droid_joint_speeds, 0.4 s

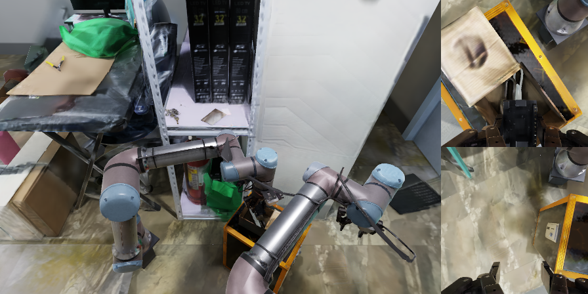R joints -99 -81 -86 -103 90 -18, 390 -509 602, 0 0 -100, -17 99 0, 56. L joints -132 -101 -78 -91 89 -97, 332 -171 521, 0 0 -100, -82 57 0, 46. Camera -258 -392 1472, 59 41 -70, 58 -82 0

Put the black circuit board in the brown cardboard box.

[0.00, 0.00, 0.00, 0.00, 0.00, 0.00, 0.36, 0.00, 0.00, 0.00, -0.01, 0.00, -0.01, 0.93]
